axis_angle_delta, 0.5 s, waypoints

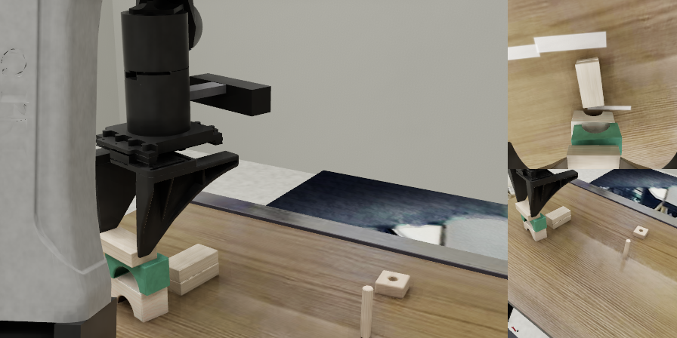R 269 158 78, -1 0 -100, -29 -96 0, 54. Camera -187 -228 337, 83 46 -32, 48 -87 0

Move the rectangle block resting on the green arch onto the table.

position: 0.9 -0.3 3.0; rotation: 0.52 -0.85 0.02 1.8; gripper: 4.3
